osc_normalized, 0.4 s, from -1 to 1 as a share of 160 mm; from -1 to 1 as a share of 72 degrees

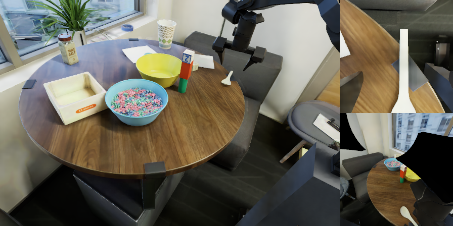R 411 -241 52, 2 -19 -98, -99 -14 1, 85. Camera 269 497 405, 35 -65 -67, -83 -55 10

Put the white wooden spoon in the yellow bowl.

[0.008, -0.011, -0.056, -0.011, 0.003, 0.006, 0.08]
